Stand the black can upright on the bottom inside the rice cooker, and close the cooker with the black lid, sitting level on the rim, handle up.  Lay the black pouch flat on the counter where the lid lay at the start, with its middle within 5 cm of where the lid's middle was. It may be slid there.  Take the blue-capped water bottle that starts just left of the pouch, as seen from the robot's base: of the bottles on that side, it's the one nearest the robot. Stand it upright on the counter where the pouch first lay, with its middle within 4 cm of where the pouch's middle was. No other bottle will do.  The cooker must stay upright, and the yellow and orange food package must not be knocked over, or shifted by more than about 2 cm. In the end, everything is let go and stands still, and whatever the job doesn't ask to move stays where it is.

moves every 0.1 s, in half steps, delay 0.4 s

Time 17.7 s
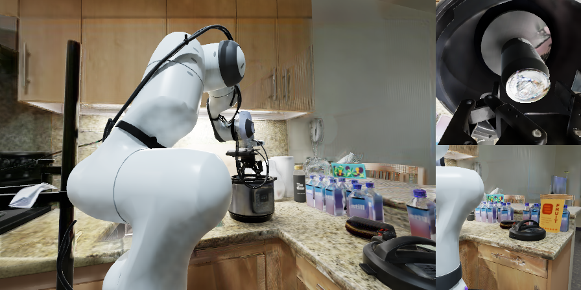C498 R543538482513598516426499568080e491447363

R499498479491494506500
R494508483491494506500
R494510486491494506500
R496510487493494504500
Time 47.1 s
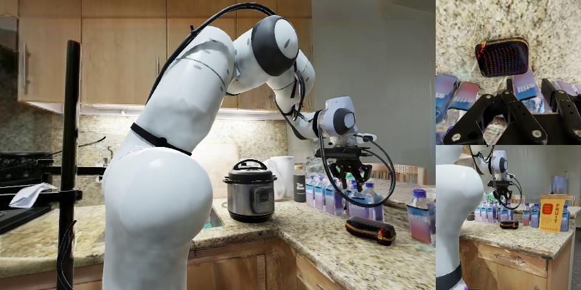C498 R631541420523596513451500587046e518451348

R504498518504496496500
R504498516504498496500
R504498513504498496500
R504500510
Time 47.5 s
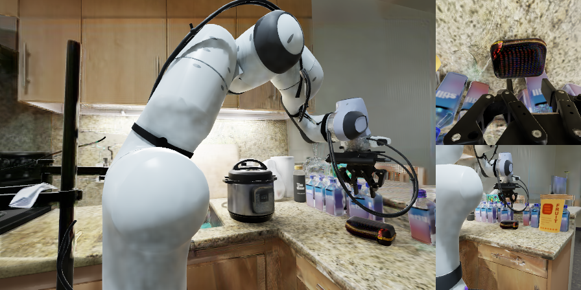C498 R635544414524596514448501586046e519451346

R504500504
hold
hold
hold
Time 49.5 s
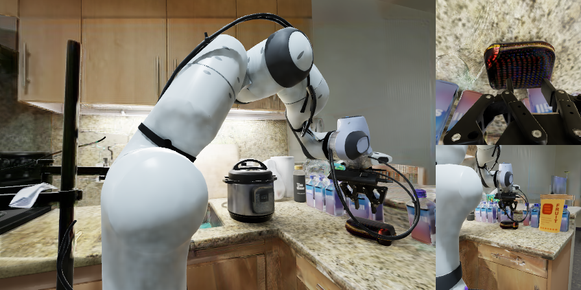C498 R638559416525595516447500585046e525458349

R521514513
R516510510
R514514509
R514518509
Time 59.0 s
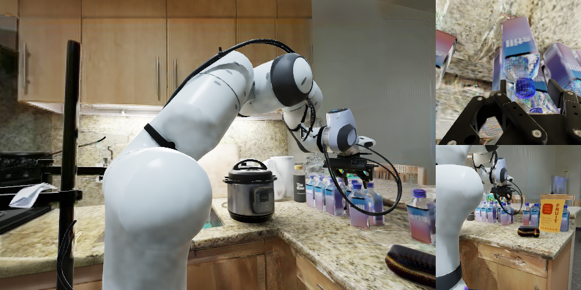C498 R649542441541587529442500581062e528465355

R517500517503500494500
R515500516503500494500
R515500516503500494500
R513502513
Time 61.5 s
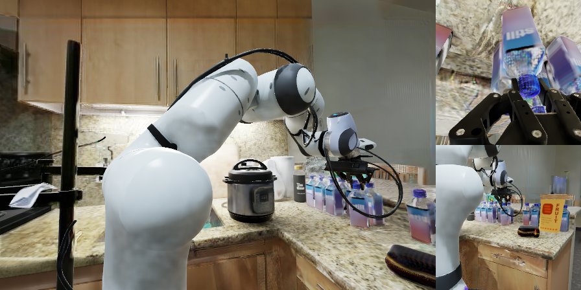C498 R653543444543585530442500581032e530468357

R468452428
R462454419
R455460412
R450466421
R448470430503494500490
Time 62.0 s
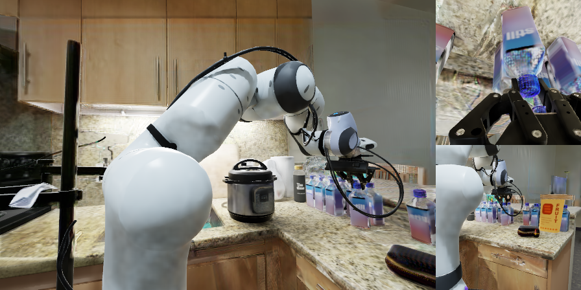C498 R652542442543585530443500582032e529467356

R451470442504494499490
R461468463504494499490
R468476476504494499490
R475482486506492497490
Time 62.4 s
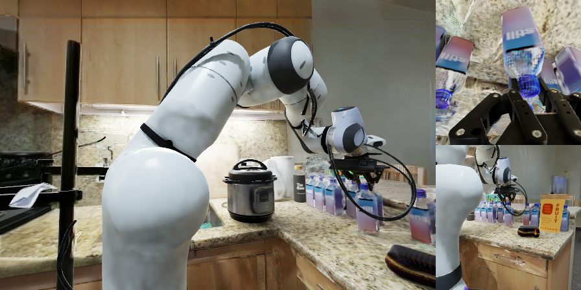C498 R649541429543586528444501583032e525459350

R480488491506492497490
R486488491506494497490
R490486493506494497490
R487490493504494499490
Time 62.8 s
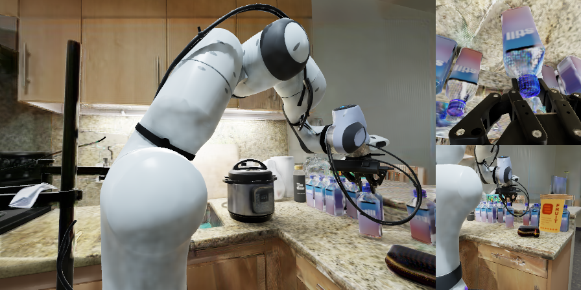C498 R645542423543586527444501583032e522454347

R489496494504494499490
R490500496503494500490
R490500496503494500490
R492500497503494500490
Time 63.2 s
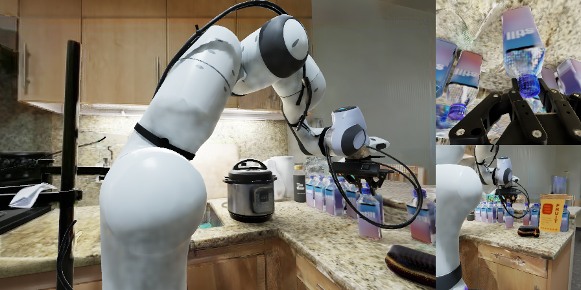C498 R644543422543586528444501583032e521453346

R492500497503494500490
R492500497501492501490
R492500497501492501490
R492500497501494501490
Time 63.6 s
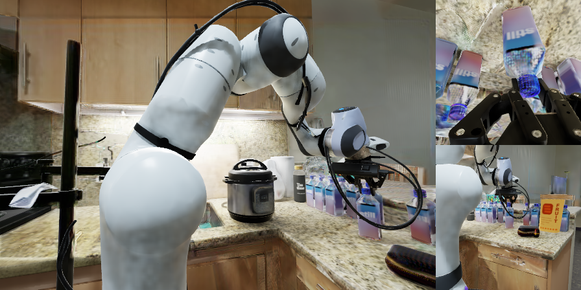C498 R644543421544585529444501583032e521453346

R492500497
R492500497
R492500500
R493500499
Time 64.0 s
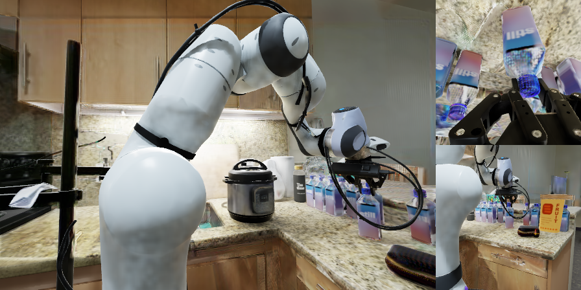C498 R644543421544585530443501582032e521452345

R494500500
hold
hold
hold
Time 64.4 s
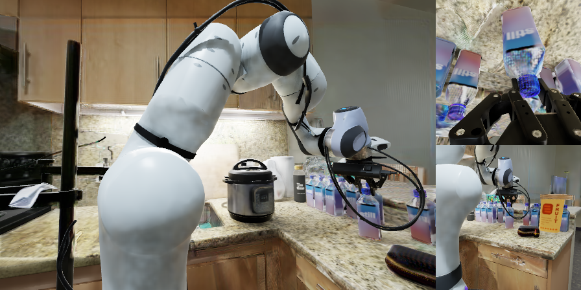C498 R644543421543585531442500581032e521452345

hold
R500500500500500500540
R500498500500500500540
R500498500500500500540
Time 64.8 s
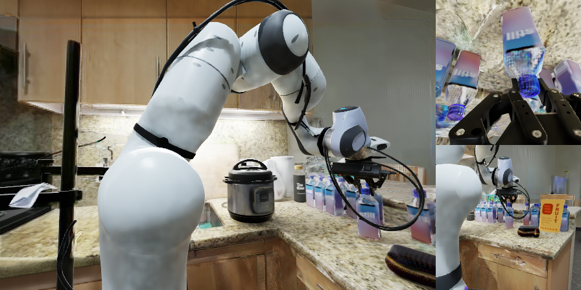C498 R643543421543585531442500581032e521452345

R501494501500500500540
R487454490500500500536
R472416477500500500526
R455384466500500500517
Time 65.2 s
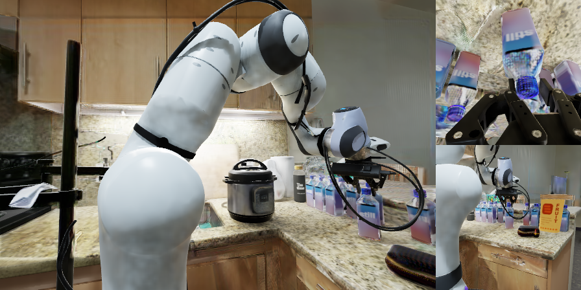C498 R643544421543585531442500581045e521452344

R442368456499500501508
R451402462
R463446472
R480486483
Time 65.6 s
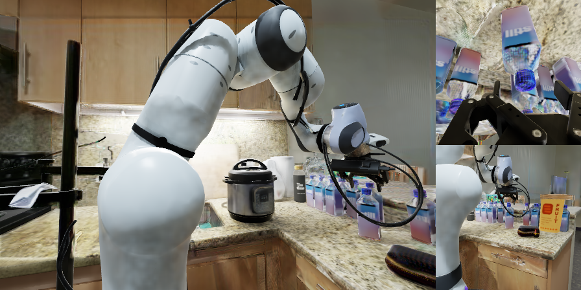C498 R642538420544584531442500581082e518449343

R493508490
R501512496
R506506497
R508500500
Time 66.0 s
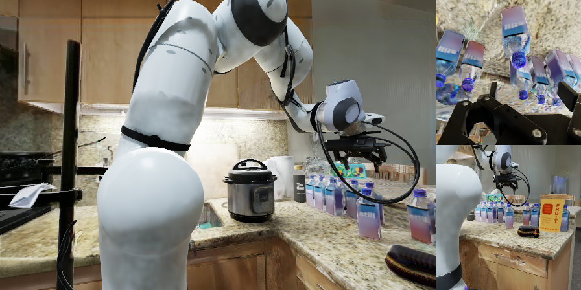C498 R635522416544584531442500581085e509442338

R508500500
R507500501
R507500504
R506500506
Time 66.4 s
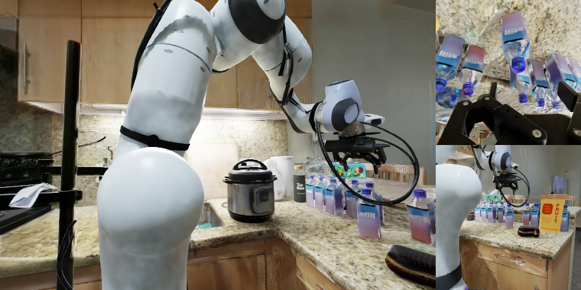C498 R634524415543585531442500581085e508441337

R506500506
R506500506
R507500504
R506500503
R504500501
hold
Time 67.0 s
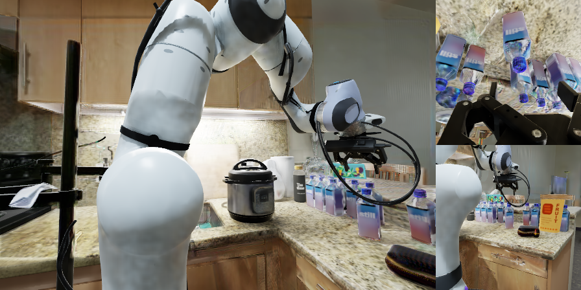C498 R634524415543585531442500581085e508441337

hold
hold
hold
hold
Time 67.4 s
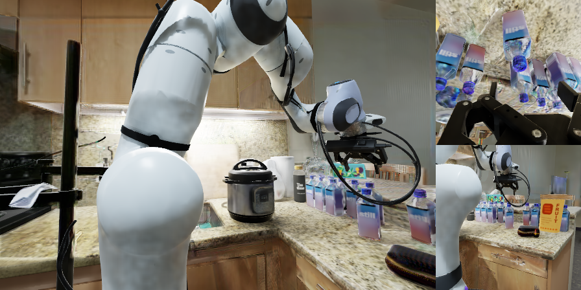C498 R635524415543585531442500581085e509442338

hold
hold
hold
hold
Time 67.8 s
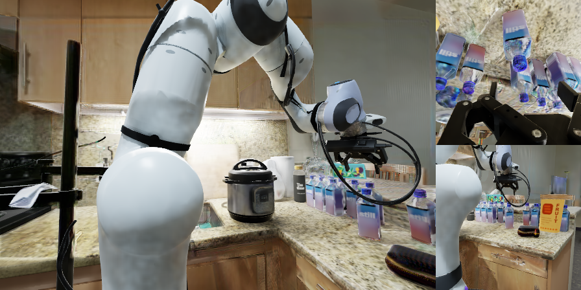C498 R635524415543585531442500581085e509442338

hold
hold
hold
hold
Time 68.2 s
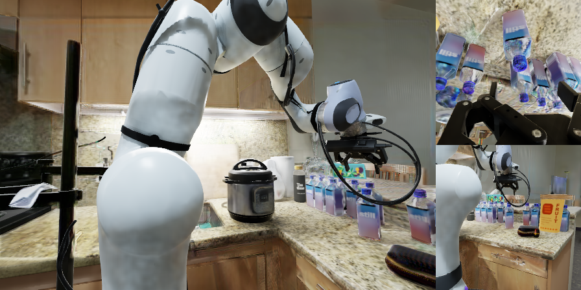C498 R635524415543585531442500581085e509442338

hold
hold
hold
hold
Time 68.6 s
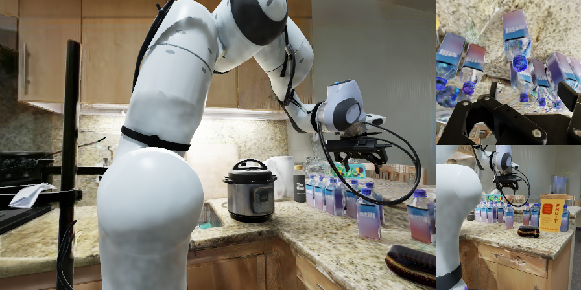C498 R635524415543585531442500581085e509442338

done
